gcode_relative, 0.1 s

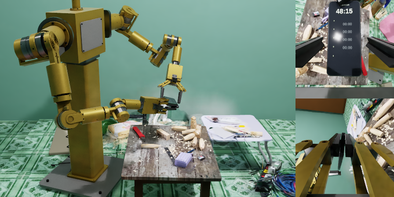R 488 37 537, 54 80 -26, -13 -22 -97, 10. L 444 115 526, 4 -57 -82, -89 -39 23, 91. Camera 930 -1618 1207, -32 88 -34, 94 34 0

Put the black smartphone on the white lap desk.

T1 G91 G1 X0.0 Y0.0 Z0.0 A0.0 B0.0 C0.0 S0.0
T2 G91 G1 X0.5 Y0.1 Z-0.1 A0.0 B0.0 C0.0 S55.0
